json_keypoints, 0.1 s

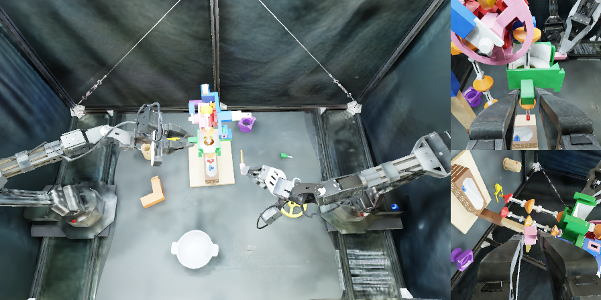R 42 -83 275, 45 79 -42, 2 46 89, 13. L 118 74 323, 6 -96 -26, -100 -6 0, 15. Camera -251 -6 1043, 43 -2 -90, -2 -100 2
{"right": {"points": [-12.3, -178.2, 325.1, 41.5, -91.0, 260.4, 42.1, -75.9, 289.8]}, "left": {"points": [110.8, 190.0, 355.0, 101.0, 73.3, 323.4, 135.8, 75.6, 323.6]}}

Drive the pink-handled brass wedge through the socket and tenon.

{"right": {"points": [-30.7, -166.7, 342.1, 22.4, -66.1, 302.6, 22.3, -60.5, 321.8]}, "left": {"points": [110.8, 189.9, 355.1, 108.4, 73.8, 323.2, 128.4, 75.1, 323.3]}}
